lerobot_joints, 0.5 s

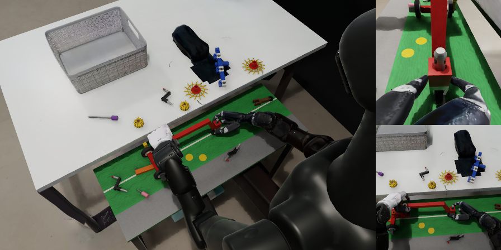R joints -29 -4 6 46 -33 -14 20, 476 -38 -88, 1 86 -50, 100 0 2, 31, tips 1 87 168, -1 136 184, -14 93 121, -32 100 124, -51 106 119. L joints -23 2 7 -6 73 8 -60, 466 143 -4, 4 -47 -88, 100 7 2, 16, tips -4 103 162, -4 145 167, 12 111 112, 28 109 113, 48 110 110. Camera -14 345 882, 48 -26 -84, -47 -88 0
{"right_j1.pos": -28.6, "right_j2.pos": -4.4, "right_j3.pos": 6.4, "right_j4.pos": 45.8, "right_j5.pos": -33.0, "right_j6.pos": -13.9, "right_j7.pos": 19.6, "right_grip.pos": 33, "right_thumb_x.pos": 1.0, "right_thumb_y.pos": 86.7, "right_thumb_z.pos": 168.1, "right_index_x.pos": -1.0, "right_index_y.pos": 135.5, "right_index_z.pos": 183.6, "right_middle_x.pos": -13.7, "right_middle_y.pos": 92.9, "right_middle_z.pos": 121.0, "right_ring_x.pos": -32.3, "right_ring_y.pos": 100.0, "right_ring_z.pos": 124.0, "right_little_x.pos": -51.2, "right_little_y.pos": 106.1, "right_little_z.pos": 119.0, "left_j1.pos": -22.6, "left_j2.pos": 2.2, "left_j3.pos": 7.4, "left_j4.pos": -6.4, "left_j5.pos": 73.4, "left_j6.pos": 8.3, "left_j7.pos": -59.6, "left_grip.pos": 17, "left_thumb_x.pos": -3.5, "left_thumb_y.pos": 102.9, "left_thumb_z.pos": 161.7, "left_index_x.pos": -4.2, "left_index_y.pos": 144.6, "left_index_z.pos": 167.1, "left_middle_x.pos": 12.1, "left_middle_y.pos": 110.7, "left_middle_z.pos": 111.9, "left_ring_x.pos": 27.7, "left_ring_y.pos": 108.9, "left_ring_z.pos": 113.3, "left_little_x.pos": 48.2, "left_little_y.pos": 110.0, "left_little_z.pos": 110.4}

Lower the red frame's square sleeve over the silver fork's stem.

{"right_j1.pos": -28.6, "right_j2.pos": -4.4, "right_j3.pos": 6.4, "right_j4.pos": 45.8, "right_j5.pos": -33.0, "right_j6.pos": -13.9, "right_j7.pos": 19.6, "right_grip.pos": 40, "right_thumb_x.pos": 0.9, "right_thumb_y.pos": 87.2, "right_thumb_z.pos": 167.9, "right_index_x.pos": -1.0, "right_index_y.pos": 134.9, "right_index_z.pos": 183.5, "right_middle_x.pos": -13.7, "right_middle_y.pos": 92.9, "right_middle_z.pos": 121.0, "right_ring_x.pos": -32.3, "right_ring_y.pos": 100.0, "right_ring_z.pos": 124.1, "right_little_x.pos": -51.2, "right_little_y.pos": 106.1, "right_little_z.pos": 119.0, "left_j1.pos": -22.3, "left_j2.pos": 2.3, "left_j3.pos": 7.8, "left_j4.pos": -6.1, "left_j5.pos": 72.9, "left_j6.pos": 8.0, "left_j7.pos": -59.3, "left_grip.pos": 33, "left_thumb_x.pos": -3.7, "left_thumb_y.pos": 99.8, "left_thumb_z.pos": 162.7, "left_index_x.pos": -4.3, "left_index_y.pos": 147.6, "left_index_z.pos": 167.9, "left_middle_x.pos": 12.1, "left_middle_y.pos": 110.7, "left_middle_z.pos": 111.8, "left_ring_x.pos": 27.7, "left_ring_y.pos": 108.9, "left_ring_z.pos": 113.3, "left_little_x.pos": 48.2, "left_little_y.pos": 110.0, "left_little_z.pos": 110.4}
